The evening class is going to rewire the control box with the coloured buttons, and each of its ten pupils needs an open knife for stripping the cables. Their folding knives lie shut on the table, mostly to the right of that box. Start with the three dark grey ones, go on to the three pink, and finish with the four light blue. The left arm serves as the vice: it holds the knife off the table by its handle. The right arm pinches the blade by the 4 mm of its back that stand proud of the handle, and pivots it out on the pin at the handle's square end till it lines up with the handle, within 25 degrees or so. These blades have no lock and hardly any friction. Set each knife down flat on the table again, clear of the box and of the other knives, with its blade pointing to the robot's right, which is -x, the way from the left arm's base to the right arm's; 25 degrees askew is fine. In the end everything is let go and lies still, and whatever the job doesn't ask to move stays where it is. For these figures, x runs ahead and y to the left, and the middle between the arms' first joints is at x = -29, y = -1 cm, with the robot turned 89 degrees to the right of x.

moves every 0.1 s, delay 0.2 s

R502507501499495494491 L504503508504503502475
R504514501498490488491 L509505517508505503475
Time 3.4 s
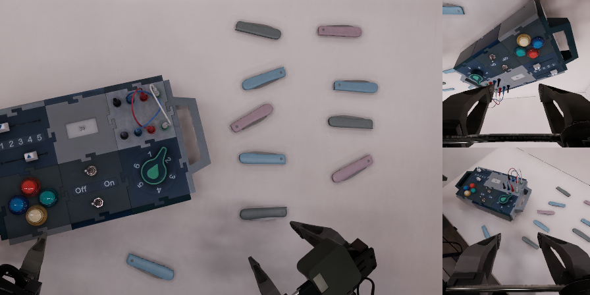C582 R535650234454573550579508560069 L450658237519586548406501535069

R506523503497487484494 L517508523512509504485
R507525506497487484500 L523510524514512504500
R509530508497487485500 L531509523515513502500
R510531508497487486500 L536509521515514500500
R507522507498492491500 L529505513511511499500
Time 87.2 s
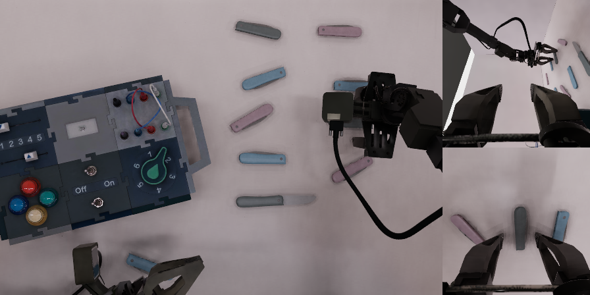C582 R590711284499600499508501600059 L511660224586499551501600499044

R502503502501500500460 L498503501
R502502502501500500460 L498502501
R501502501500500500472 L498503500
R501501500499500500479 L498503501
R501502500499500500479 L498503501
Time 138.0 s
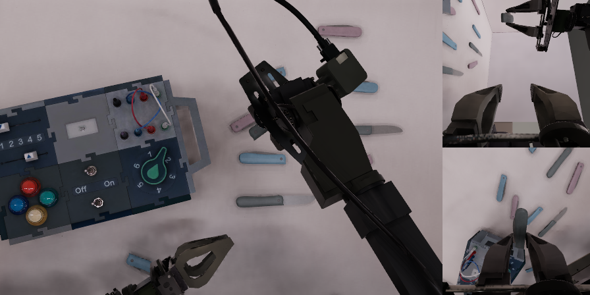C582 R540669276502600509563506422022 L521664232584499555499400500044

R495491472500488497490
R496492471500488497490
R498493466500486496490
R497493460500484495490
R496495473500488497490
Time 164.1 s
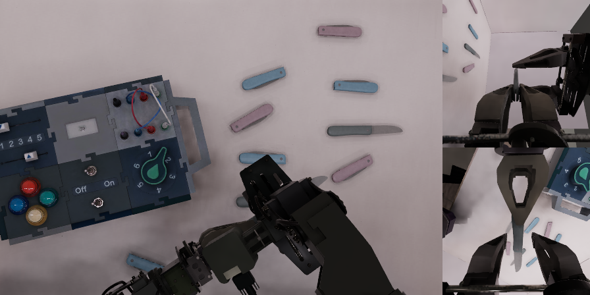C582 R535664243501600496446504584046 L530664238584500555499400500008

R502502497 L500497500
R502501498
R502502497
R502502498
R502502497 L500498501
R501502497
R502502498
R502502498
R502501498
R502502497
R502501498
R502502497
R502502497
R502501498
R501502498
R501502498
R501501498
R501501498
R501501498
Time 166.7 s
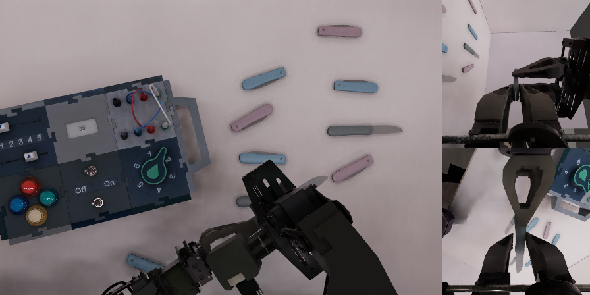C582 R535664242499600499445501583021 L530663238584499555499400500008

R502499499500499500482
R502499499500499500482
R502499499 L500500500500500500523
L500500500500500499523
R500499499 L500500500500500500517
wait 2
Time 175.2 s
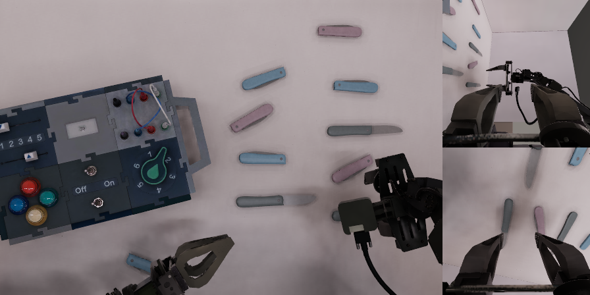C582 R590696248499600500475500597060 L521664232584499555499400500044

R500513530500482500500
R500519517500489500500
R499522508500495500500
R499520503
R500517502
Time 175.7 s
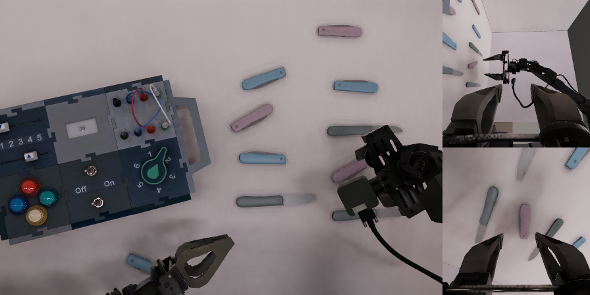C582 R590701258499600499454500589060 L521664232584499555499400500044

R499515501
R500513500
R500511499
R500510499
R499510498
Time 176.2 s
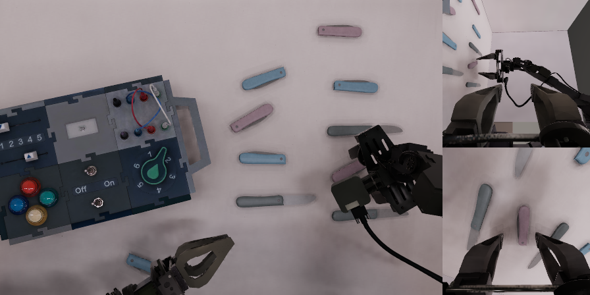C582 R590707259499600500454500589060 L521664232584499555499400500044

R499510497
R499509497
R500506497
R499504497
R500503497
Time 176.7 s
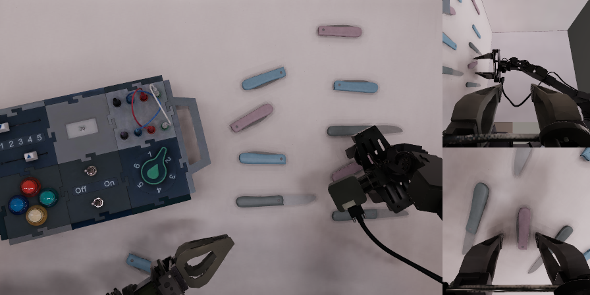C582 R590710260499600500453499589060 L521664232584499555499400500044

R500502497
R499502497
R500502497
R500502496
R500502496
R499502496
R500502497
R500502497
R500502497
R500502496
R499502497
R499502497
R500502497
R499502496
R499502497
R499502497
R499502496
R499502497
R499502497
R499502497
R500502496
R499502496
R500504498
R499506498
R500504499500500500460
R499504499500500500460
R499503499500501500460
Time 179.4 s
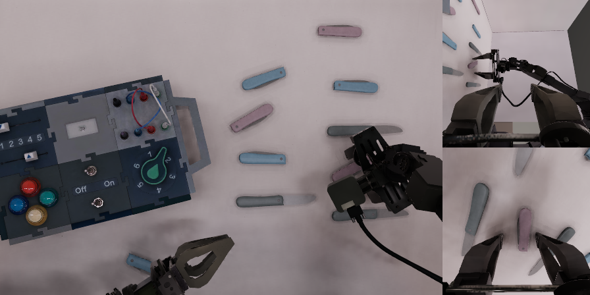C582 R590711259500600500453500588055 L521664232584499555499400500044

R499501498500501500471
R499501497500501500479
R499501498500500500479
R499500498500500500479
R498489498
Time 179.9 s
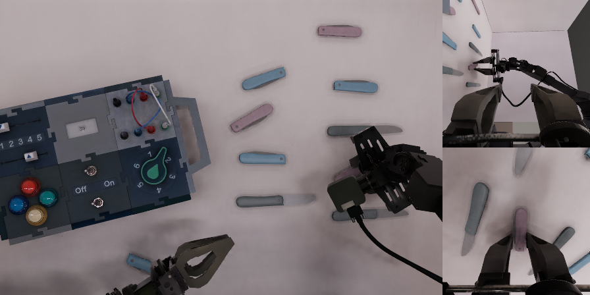C582 R590711259500600500453500588023 L521664232584499555499400500044

R498479497
R493463497
R489453497500499500490
R479448495
R472446493500498500490
R464448491
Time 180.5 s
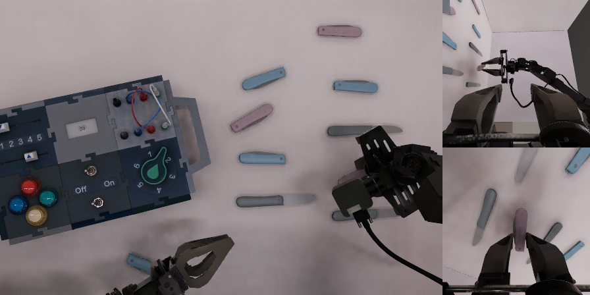C582 R588699258499600499453500588023 L521664232584499555499400500044

R460451488
R456456486500498500490
R454459486
R456468487
R460474490501498500490
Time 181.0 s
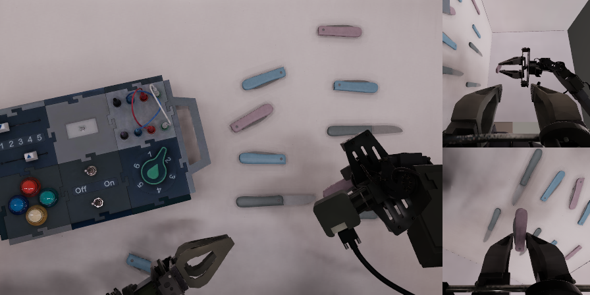C582 R571678253499600499451500587023 L521664232584499555499400500044

R464477492
R463479494
R462481494
R463483494501499500490
R467486495
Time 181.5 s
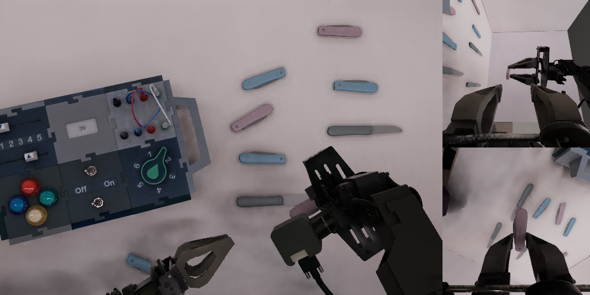C582 R555669246500600499449501586023 L521664232584499555499400500044

R471488497
R477491498501499500490
R480493499
R487494501
R489496502
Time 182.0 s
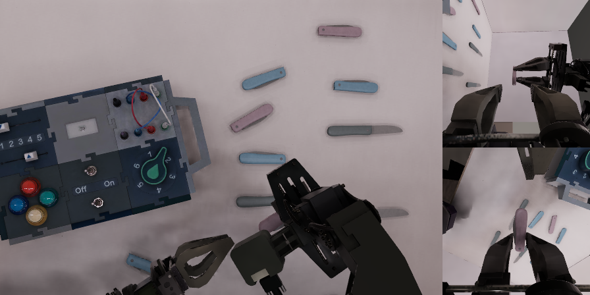C582 R542664242500600498447501585023 L521664232584499555499400500044

R490498502
R489498502
R489498502
R489498502501500501490
R489498501
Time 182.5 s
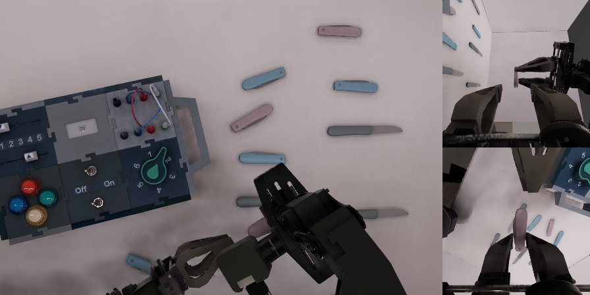C582 R538664240500600499447501585023 L521664232584499555499400500044

R491498502
R493498503
R495498503
R496498504
R496498504
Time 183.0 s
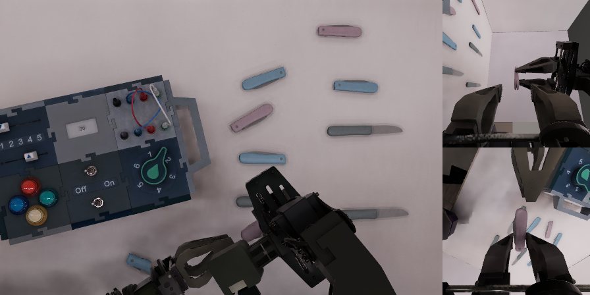C582 R536663240500600499446501584023 L521664232584499555499400500044

R496498504
R497499503
R496499503
R497499503
R497498503
R497499503
R497499503
R496498504
R497499503
R497499503
R497499503
R497499503
R497499503
R497499503
R497498503
R498499502
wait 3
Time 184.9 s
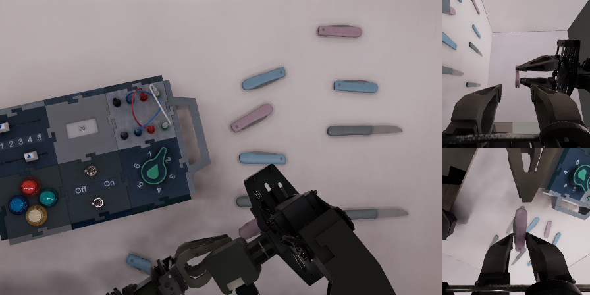C582 R535663240499600499447500585023 L521664232584499555499400500044

R498500502501500500490 L504498502
R497500504502499501490 L507497504
R498500503 L515497509
R500500502 L522494513
L523495513
L519498512
L513499508500500499486
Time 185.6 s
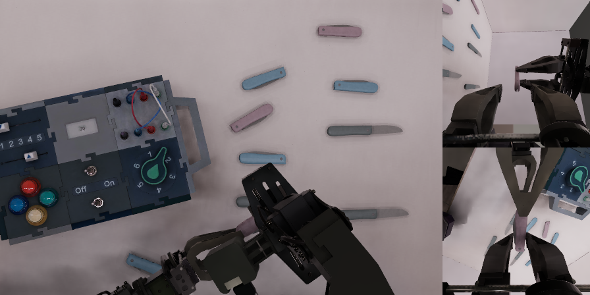C582 R534663241498600501447499585023 L526663235584500555499400500044

L509499505500500499486
L505498503500500499462
L504498502500500499469
L503498502500500499483
L502500502500500500493
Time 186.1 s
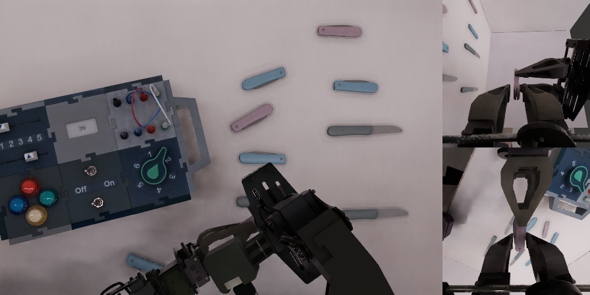C582 R534663241498600501447499585023 L529663237584499555499400500013

L503499501500500500493
L503499501500500500493
R500500499500500500519 L503499501
R500500500500500500519 L502499501
R500500500500500500516 L502499501
L502498502
L502498502
